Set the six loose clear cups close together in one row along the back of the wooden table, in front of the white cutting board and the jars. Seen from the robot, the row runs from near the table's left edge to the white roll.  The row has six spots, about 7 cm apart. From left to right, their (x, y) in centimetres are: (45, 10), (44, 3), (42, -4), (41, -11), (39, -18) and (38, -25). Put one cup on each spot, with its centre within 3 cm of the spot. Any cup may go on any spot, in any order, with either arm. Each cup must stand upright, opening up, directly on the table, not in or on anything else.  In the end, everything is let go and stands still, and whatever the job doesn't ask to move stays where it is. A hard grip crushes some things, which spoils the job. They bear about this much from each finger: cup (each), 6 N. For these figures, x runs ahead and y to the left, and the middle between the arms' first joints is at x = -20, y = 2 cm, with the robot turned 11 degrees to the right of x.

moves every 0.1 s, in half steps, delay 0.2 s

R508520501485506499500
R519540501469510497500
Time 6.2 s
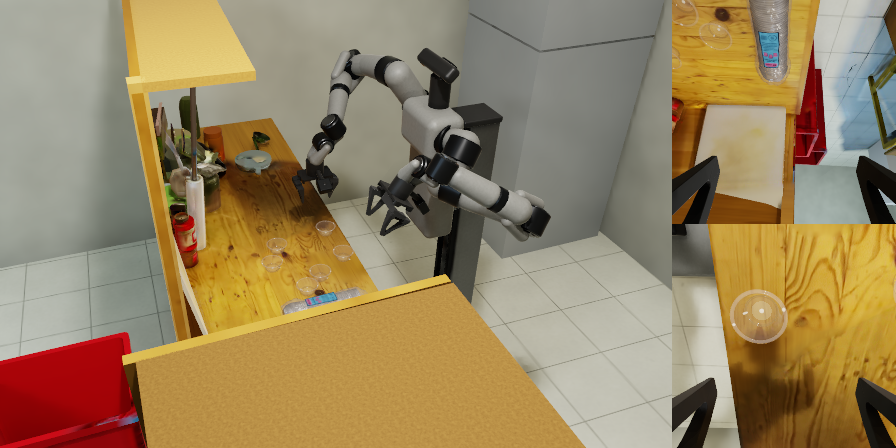C535 R484781688500600501406500465089e514694759 L526737590446583484535505407089e623729584

R532558512463514490500
R537560514464514489500
R524536511479510492500e519484507
R513528511484510496500e513484500
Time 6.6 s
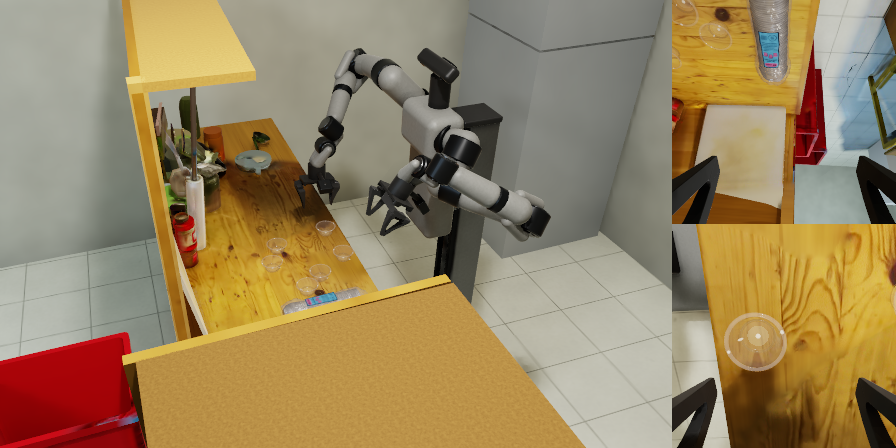C535 R487788687501598480405495470089e519694763 L526737590446583484535505407089e623729584

R504520500477508500500
R504522495474508501500
R510524512489508496500
R510518508491506497500
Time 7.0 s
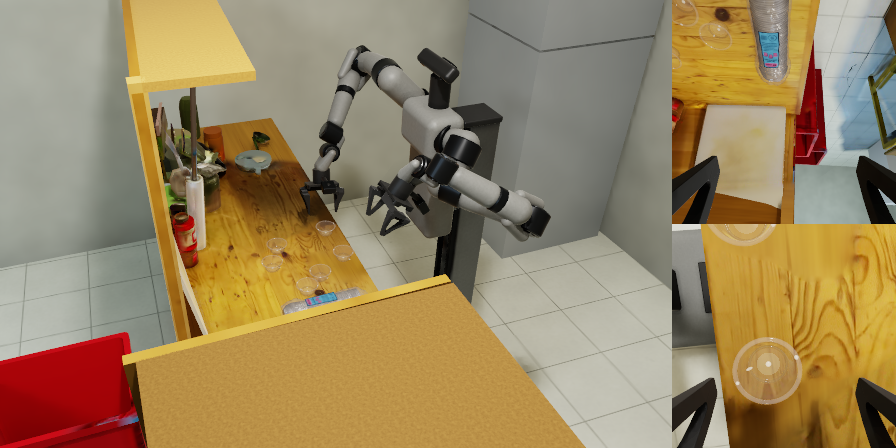C535 R489794687502593463403492476089e522693765 L526737590446583484535505407089e623729584

R511514498487506495500
R511518506489508496500
R509516505491506497500
R508512501493504497500
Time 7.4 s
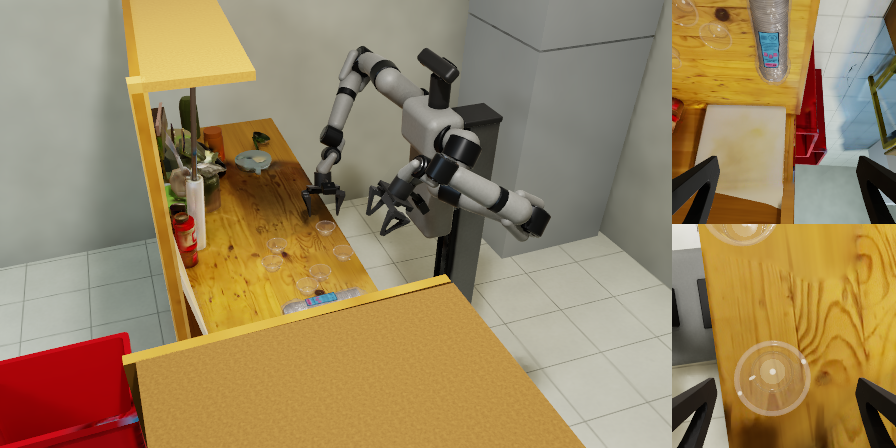C535 R490797688502590457402492479089e523694766 L526737590446583484535505407089e623729584

R507512503493504497500
R507510503491506497500
R509512503493506497500
R507508503494504498500
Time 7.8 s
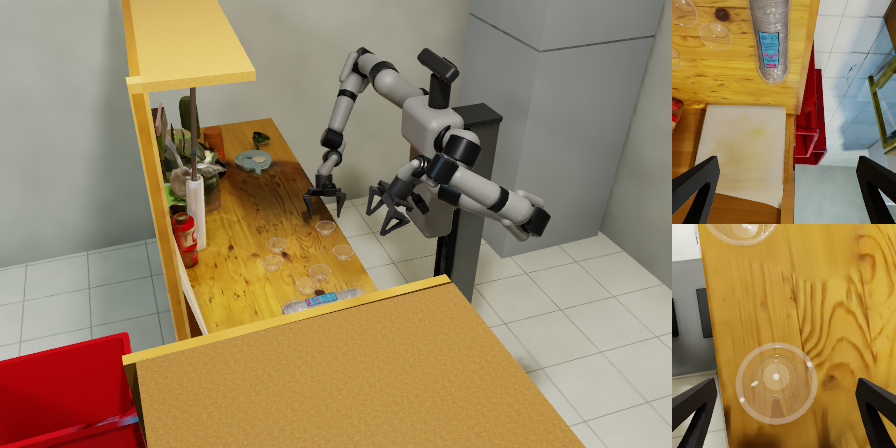C535 R491799688502588452402492481089e523695766 L526737590446583484535505407089e623729584

R506504500
hold
Re498492495
Re498492495
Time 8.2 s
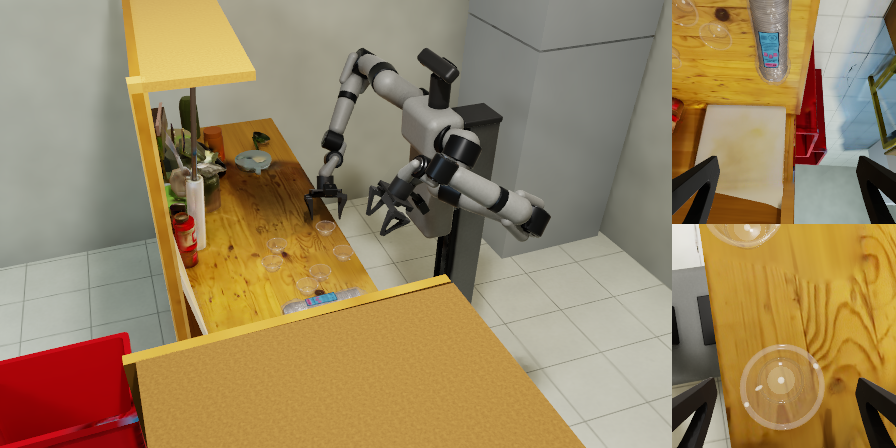C535 R492800688502586450402492483089e523695766 L526737590446583484535505407089e623729584

R493494495
R489490489
R507500498
R511502500
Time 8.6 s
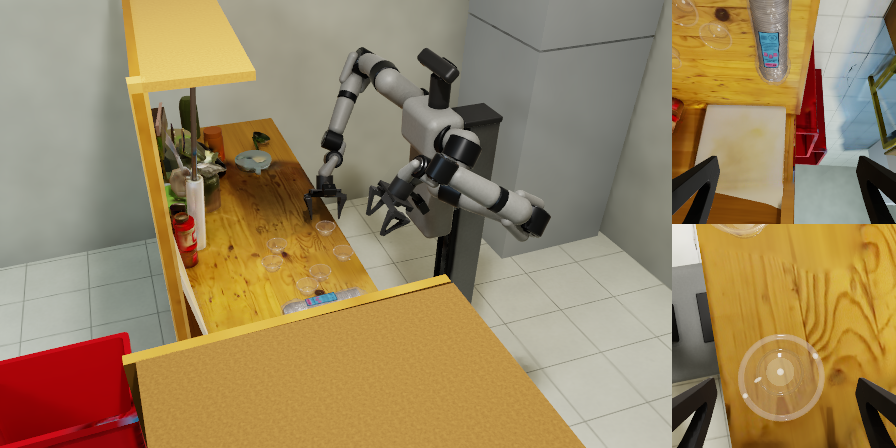C535 R490800690500587450402491484089e523694766 L526737590446583484535505407089e623729584

hold
hold
hold
hold
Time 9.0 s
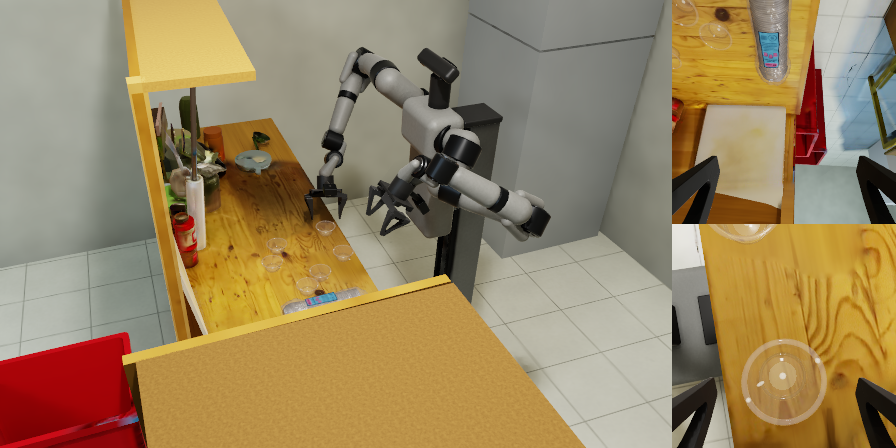C535 R492801689502586450402492484089e523694766 L526737590446583484535505407089e623729584

hold
hold
R499528497
R498554493
R501564496
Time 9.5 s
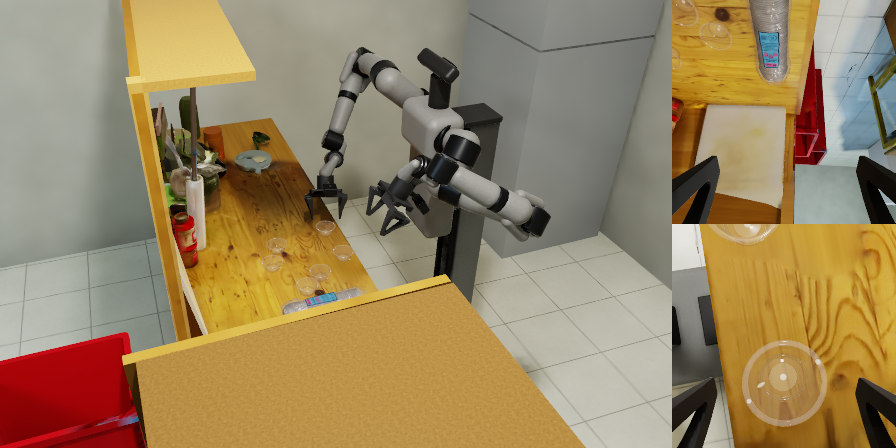C535 R492801689501586449402492484089e522696765 L526737590446583484535505407089e623729584

R504554500
R497528501501498503467
R497512503503498503467
R496504505503498503480
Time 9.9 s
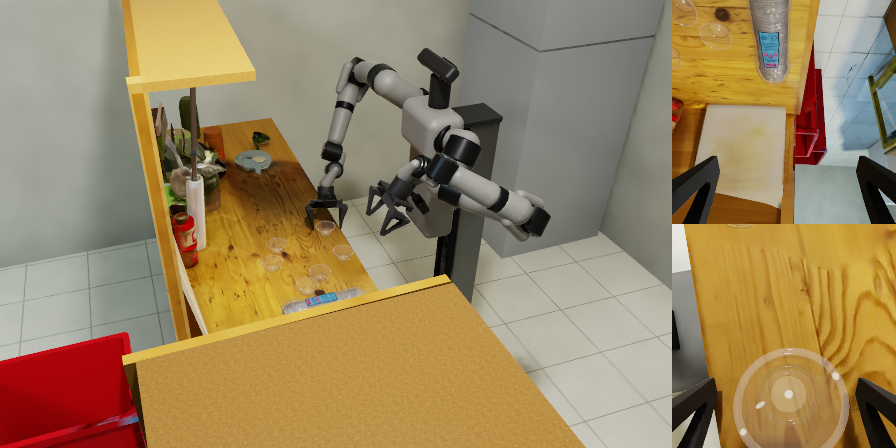C535 R493811688503586449401494485082e519702764 L526737590446583484535505407089e623729584

R496502505
R496502505
R498504506
R498504506
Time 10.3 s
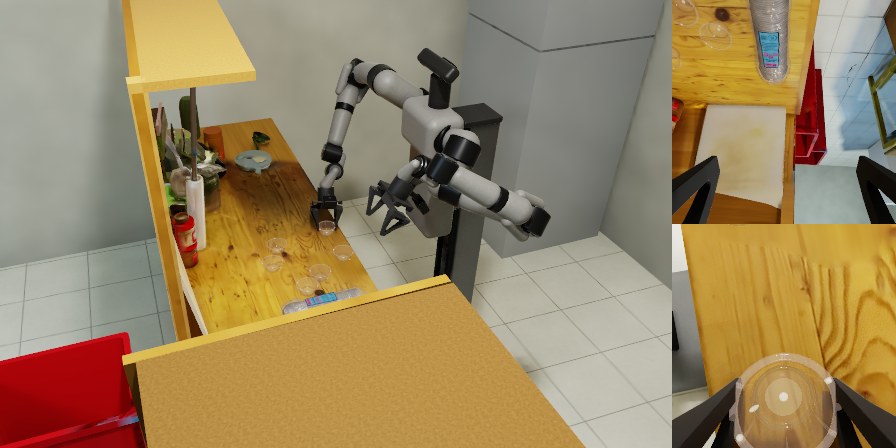C535 R493811688502586449401494485056e519703764 L526737590446583484535505407089e623729584

hold
R499480502
R502458501
R500438500
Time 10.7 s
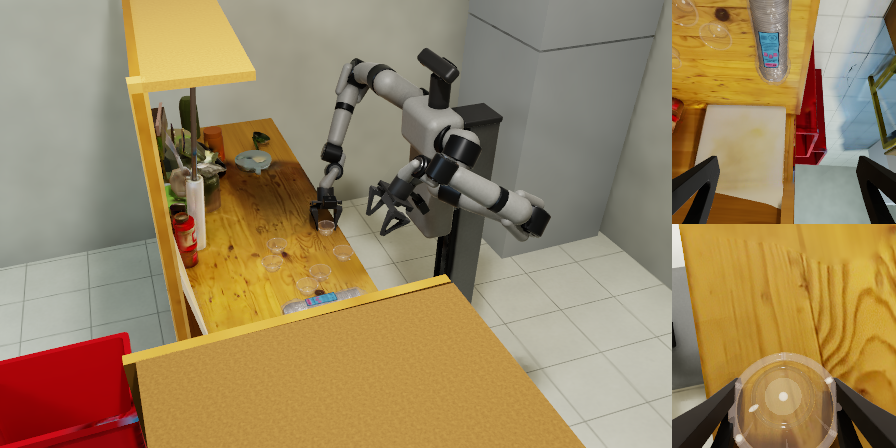C535 R492811688502586450401493485056e519702764 L526737590446583484535505407089e623729584

R497430501
R503456503
R504482501
R507498498
